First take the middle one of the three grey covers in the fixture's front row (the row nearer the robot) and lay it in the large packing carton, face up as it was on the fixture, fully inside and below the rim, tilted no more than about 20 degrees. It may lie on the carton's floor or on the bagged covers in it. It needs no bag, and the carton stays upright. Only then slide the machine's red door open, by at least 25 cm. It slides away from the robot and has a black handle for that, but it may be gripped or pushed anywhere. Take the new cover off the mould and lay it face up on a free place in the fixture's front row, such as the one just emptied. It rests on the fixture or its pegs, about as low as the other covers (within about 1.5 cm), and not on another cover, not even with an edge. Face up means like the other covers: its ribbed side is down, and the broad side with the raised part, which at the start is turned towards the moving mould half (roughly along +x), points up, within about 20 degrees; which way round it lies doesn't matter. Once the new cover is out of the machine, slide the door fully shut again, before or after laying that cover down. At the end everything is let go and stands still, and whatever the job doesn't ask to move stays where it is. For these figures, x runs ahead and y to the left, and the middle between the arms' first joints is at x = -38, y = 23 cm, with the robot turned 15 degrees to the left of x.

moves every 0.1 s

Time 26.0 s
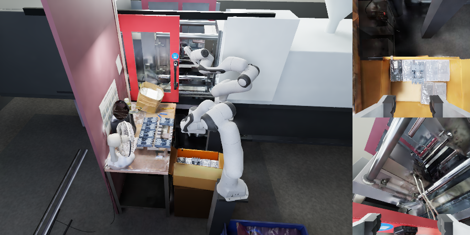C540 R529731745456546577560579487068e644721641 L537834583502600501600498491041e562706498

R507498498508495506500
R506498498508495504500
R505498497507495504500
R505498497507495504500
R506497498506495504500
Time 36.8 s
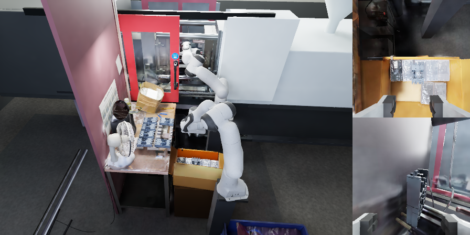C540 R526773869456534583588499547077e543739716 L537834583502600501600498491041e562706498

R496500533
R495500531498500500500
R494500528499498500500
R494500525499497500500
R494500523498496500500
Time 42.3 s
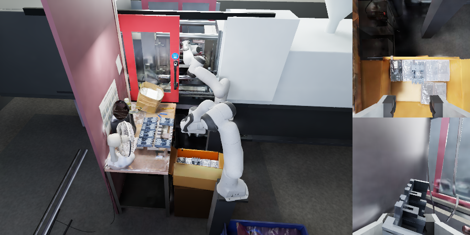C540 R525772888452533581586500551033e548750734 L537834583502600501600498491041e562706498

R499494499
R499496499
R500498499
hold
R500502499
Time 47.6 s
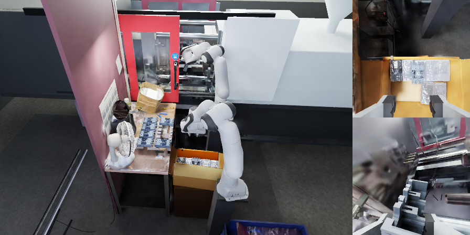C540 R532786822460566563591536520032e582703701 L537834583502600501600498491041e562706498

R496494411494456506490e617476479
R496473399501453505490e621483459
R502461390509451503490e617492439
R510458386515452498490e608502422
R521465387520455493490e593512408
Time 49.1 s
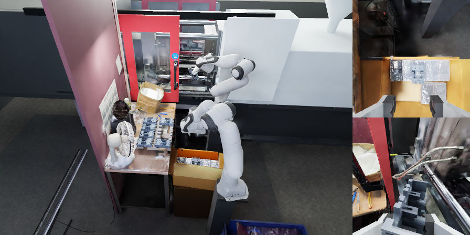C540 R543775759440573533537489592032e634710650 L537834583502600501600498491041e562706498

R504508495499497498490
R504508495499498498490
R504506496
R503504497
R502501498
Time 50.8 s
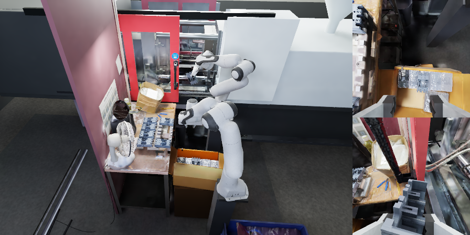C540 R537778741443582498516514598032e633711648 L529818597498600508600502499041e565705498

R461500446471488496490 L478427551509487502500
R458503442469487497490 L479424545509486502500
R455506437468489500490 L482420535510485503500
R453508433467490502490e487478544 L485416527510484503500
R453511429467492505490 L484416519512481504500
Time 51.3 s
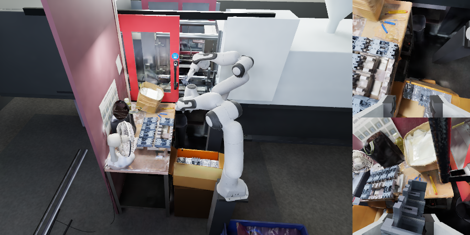C540 R525780716448575460500547588032e633707657 L522789612491598520598506518041e571703498

R454513425467494506490 L481417513514479505500
R455516423469496508490 L472436509516477506500
R458520421471497510490 L463454505517475506500
R462522421472499511490 L459480504516477506500
R464524421473500511490 L457499504515480505500
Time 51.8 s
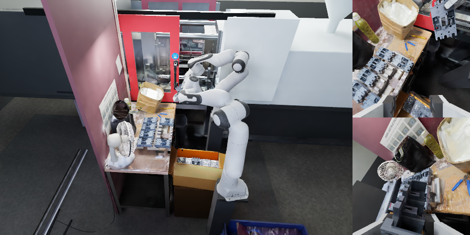C540 R511784685444547432486576563032e629702668 L513767616475591533589507546041e579700495

R466524422474501510490 L468508503510487503500
R466524422474501509490 L480511504506493501500
R468522420472500509490 L489509505503497501500
R469520418471499509490 L493505505
R471518425473499507490 L494503505
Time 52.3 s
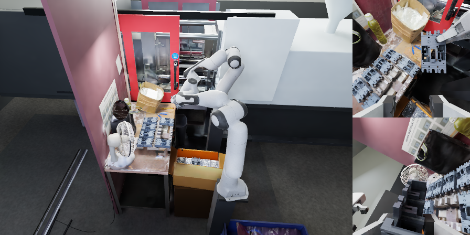C540 R502788654441512420472590534032e616698677 L508769615471589535584506554041e577701495

R472516432475499505490 L494503505
R475514446479500503490 L495504504
R478512455482500502490 L496504503
R482511472488501501490 L497503502
R486511485493501499490 L499501501
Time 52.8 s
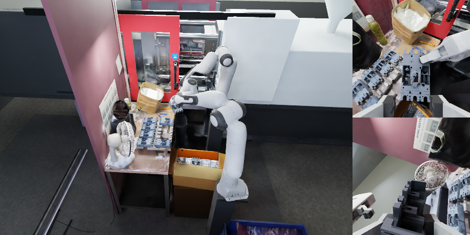C540 R498789636444489418466593512032e598697681 L507770616470588537584506554041e575701496

R489510494496502498490
R491509497498502498490 L500497501
R493508497498502498490 L500497500
R494508497 L500497500
R495508497 L499498500
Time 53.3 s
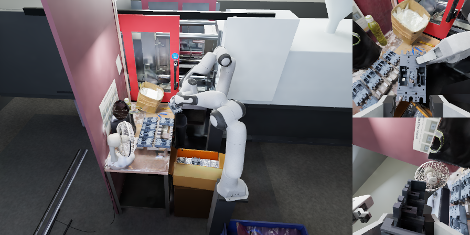C540 R496790635443488419467594510032e595698681 L507770617470588537584506554041e575701496

R496507497
R497504499
R498501500
hold
R500498501
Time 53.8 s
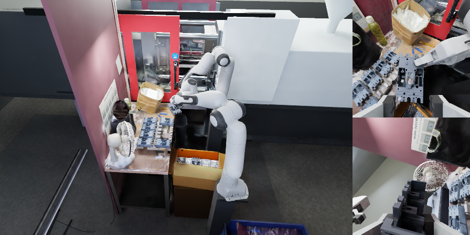C540 R495792634442488419468594509032e592698682 L507770617470588537584506554041e575701496

R501498501
R502499501
R502499501
R502499501
R502499500
R502499500
R502499500
R502499500 L492511505497503496500
R502499501 L484522510495506493500
R502499501 L482524513495507493500
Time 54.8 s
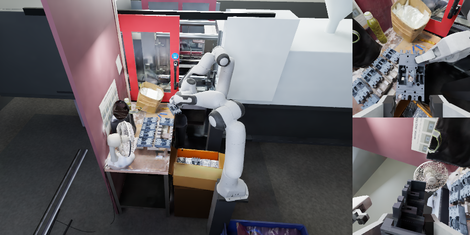C540 R495792634442488419468594509032e592698682 L505772616472590534585506553041e572702497

R502499501 L480531517497507493500
L482533519498506494500
L487529518499506496500
L491526517499505497500
L493521515500504498500
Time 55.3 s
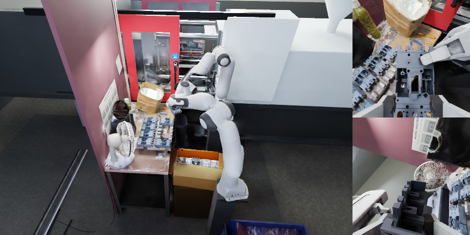C540 R495791635442488419467594509032e593698682 L501782620479593531587503550041e561707501

L494515512
L495512510
L495510509
L496509509
L497505508
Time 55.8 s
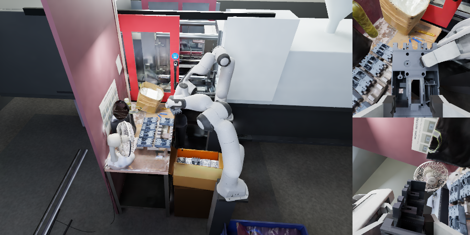C540 R495791635442488419467594510032e593698682 L499788622480593530588503548041e557710503

L497505508
L496505508
L496506508
L496506508503500500500
L497504508503500500494
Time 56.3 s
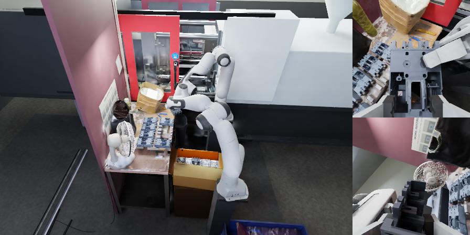C540 R495791635442488419467594510032e593698682 L499790623480594530588503548039e556711504

L497502507503500500494
L498500507504500500491
L497499506504500501500
L497499505503501501500
L496499504503501501505
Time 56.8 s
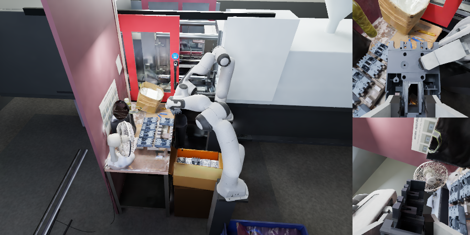C540 R495791635442488419468594510031e593698682 L499791624480593530588503548027e556712505

L497500503
L498500503
hold
L500500501500501500494
L500499500500501500494
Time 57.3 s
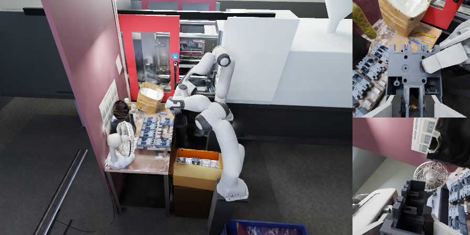C540 R495791635442488419468594510031e593698682 L498791625480592532588502548022e555712505

L500499500500500500489
L498499498500500500489
L498499498500500500494
L498499498500500500494
L498499498500500500494
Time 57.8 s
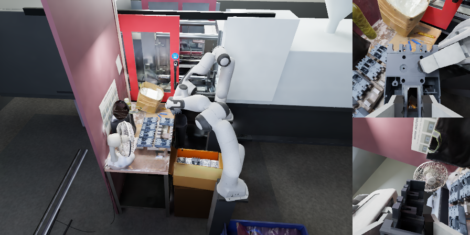C540 R495791635442488419468594510031e593698682 L499791625480592533588503547020e555712505

L498499498500500500504
L498499498
L498499498
L498499498
L498499498
L499499498
L499499498
L499500499
L499500499
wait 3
R501501499500500500520
R501501499500500500520
R501501499500500500517
L505500502
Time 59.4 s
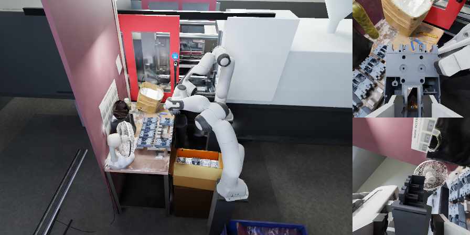C540 R496792634443489419468594509051e593698682 L496791623479592532588503548020e554712504

R498499501 L511500506
R497499501 L512500507
R497499501500501501512 L510500506
R497499501500501501512 L506500503
R497499501500501501508
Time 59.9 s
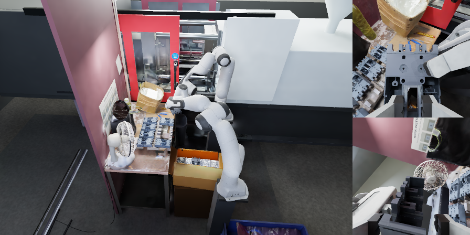C540 R496792634443488419468594509061e593698682 L499791625480592533589503546020e555712505

R497499501
R498499501 L498500498
R498500501 L498500498
R503501505 L498500498
R507502508 L498500498
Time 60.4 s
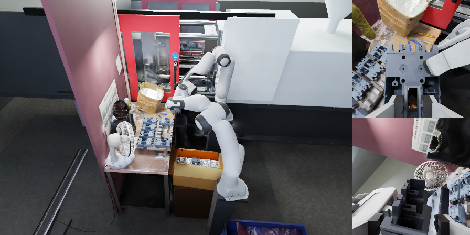C540 R495791635442488419467594509061e593698682 L498791625480592533588502547020e555712505

R515503514 L499500499
R522505519
R529505525
R534504528
R521495537505502494500 L495504498499492499500
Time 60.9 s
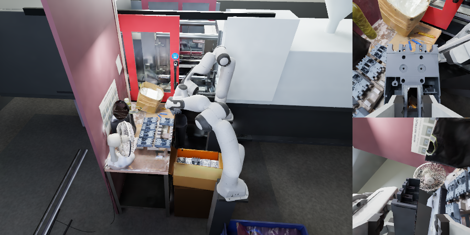C540 R500794642441488420468594510061e596698682 L498791625480592533588502548020e555712505

R507487545509505487500 L489509497499484497500
R495479550512507482500 L485514496498478497500
R489472552513508479500 L483516497497476497500
R488468552513510478500 L483518500496475497500
R488469551513511477500 L483520502496474497500
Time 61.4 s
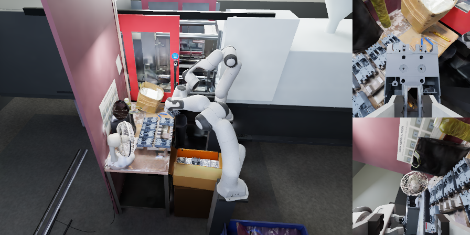C540 R497788660433512426489596525061e611697679 L493795621477594526571498571020e555713507

R489470550513512477500 L482523503496474497500
R490472550512513477500 L480525503496474497500
R490472549512514478500 L479528503496474497500
R491473548512515478500 L479530503496474497500
R492473546512515478500 L479534504496474497500
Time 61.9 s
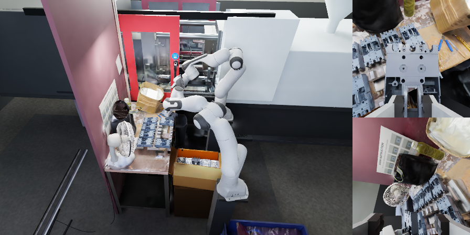C540 R492779679430541441519590540061e623699674 L488803620476596515543496590020e552718512

R493472544512516479500 L479537504496474497500
R495471541512517480500 L479546504496474498500
R497470540512519481500 L479554504496475498500
R500469538512520481500 L482557504496480499500
R502468536512520482500 L485556505496485499500
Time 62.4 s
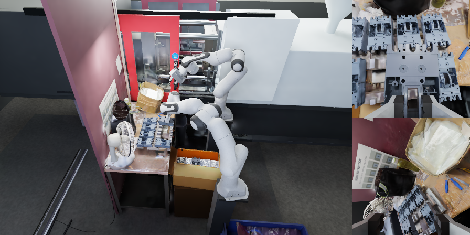C540 R491769694435566462548574546061e625701668 L482820618479598506513497599020e548726519

R506466534513521483500 L489547506497491500500
R508465532513522485500 L491538507497495501500
R512465528513523486500 L493524508498498503500
R515465525512523486500 L494513508499499503500
R516465523512523486500 L494506508499500504500
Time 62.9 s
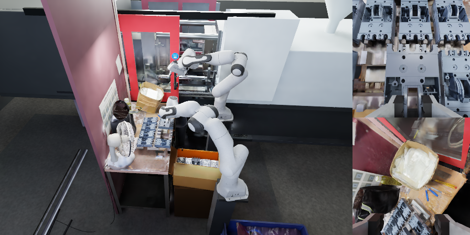C540 R493758705443582489572555542061e626704657 L481831618480598502505499600020e545732523

R516465522512523486500 L495503507499501503500
R514466521512523486500 L495503506499501503500
R513467521513524486500 L495504505499501503500
R510469520513524487500 L496505504
R508470520513524487500 L498504503
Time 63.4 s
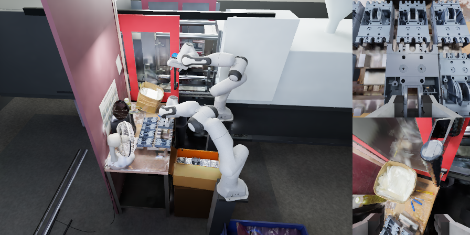C540 R498748713460590514589536528061e621708646 L480831620478598502506499600020e545733524

R506471519512524487500 L499503502
R504472518512524486500
R501473518512524486500
R498474517513523487500 L500498499
R495475516513523487500 L500498499
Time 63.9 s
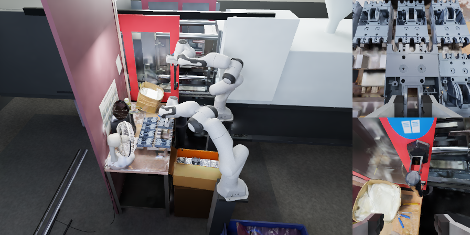C540 R500741720483592535599515506061e610710641 L479832620477597502506499600020e544734524

R493477515512523487500
R490479514512523487500
R487479514511523487500
R488483511508517492500
R490486507505511496500
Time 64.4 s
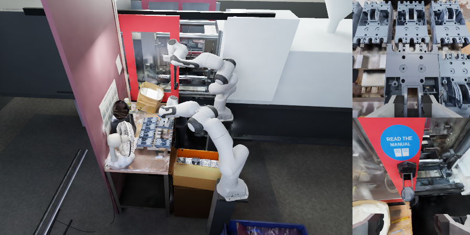C540 R498737724508588547599499484061e596711640 L479832620477597502506499600020e544734524

R493488503503506500500
R496490500502503501500
R496492499502502501500
R497493499502502501500
R497494499
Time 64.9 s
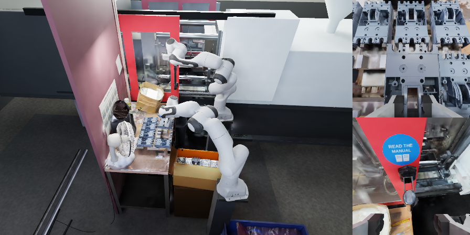C540 R497735725511587548598499480061e594710642 L479832620477597502506499600020e544734524

R497497499
R498499499
hold
hold
hold
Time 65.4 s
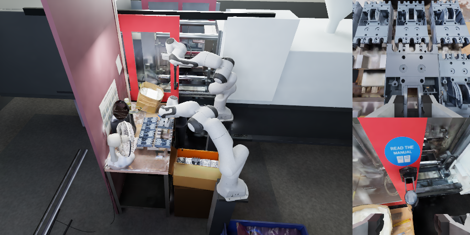C540 R496734725511587549598500480061e594710643 L479832620477597502506500600020e544734524

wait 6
R503513508500500500495 L501503500
R505526515500500500495 L501506500502500500500
R506529517 L501506501
R505535520 L501508502503499501500
R504535520 L499509503504499501500
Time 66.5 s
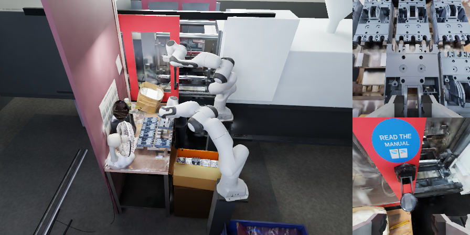C540 R498742729512587548598498479055e594710643 L480833620478598501506500600020e545734524

R502528516 L499508503504499501500
R502525515 L497509503503500502500
R501521514 L497511503503500502500
R500516511 L496510503503500502500
R500515511 L496511504503500502500
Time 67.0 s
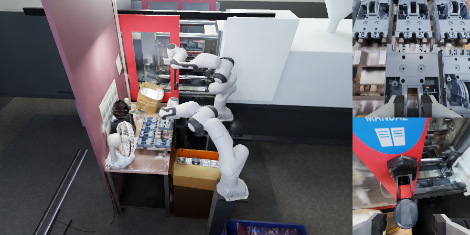C540 R499750733512587547598498479055e594710643 L481835619478597502505499600020e544734524

R500513511 L496513505
R500510510 L496512505
R499507508502500502491 L496513506
R499504507502500502491 L496515506
R498503506502500502483 L496516506
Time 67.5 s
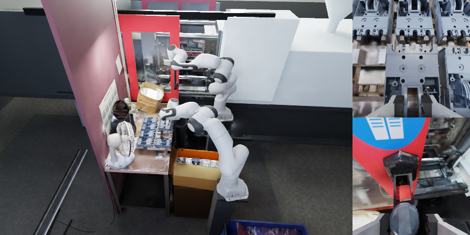C540 R500752734512587548598498479040e594710643 L481836619478597503505498600020e544735524

R498502506502500501491 L496517506
R498502506502500501490 L496515506
R501502505501501501483 L496515507
R501502504501500501491 L496516506
R501502504501500501483 L496516506
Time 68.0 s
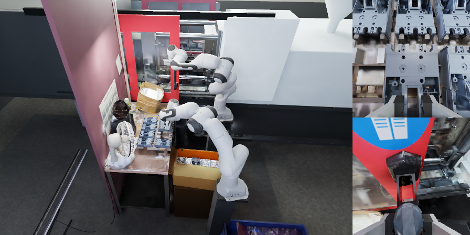C540 R499752734511587548598499480029e593710643 L481838619478597503505498600020e544735525

R501502504501500501491 L497516506
R501502504501500501491 L497516506
R501502504501501501491 L497515506
R501502504 L497515506
R501502504 L497515506
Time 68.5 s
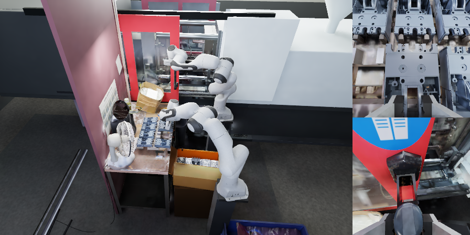C540 R499752734511586549598499480029e593710643 L480838619477597503505498600020e544736525

R501502504 L497515505
R501502504 L497513504
R501502504 L497507504
R501502504 L498502504
R501502504 L498502504
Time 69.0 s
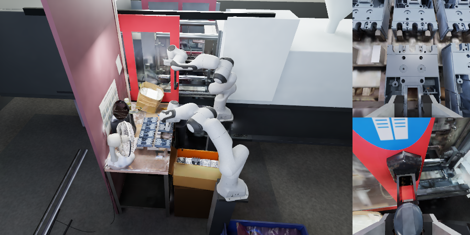C540 R499752734511586549598499480029e593710643 L480841619477597504506497600020e543737526

R501502504 L498502504
R501502504 L498502504
R501502504 L498502504
R501502504 L499502503
R501502504 L499502502
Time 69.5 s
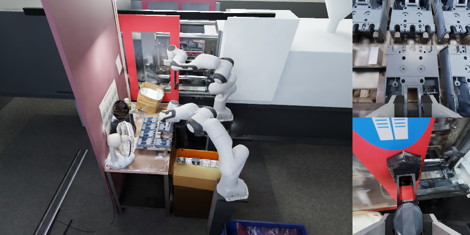C540 R499752734511586549598499480029e593710643 L480841620476597505506496600020e543738526

R501502504
R501502504
R501502504 L501502499
R501502504 L501502499
R501502504 L501502499
R501502504 L501502499
R501502504 L501502499
R501502504 L501502499
R501502504 L501502499
R511502503 L501502499499500499514
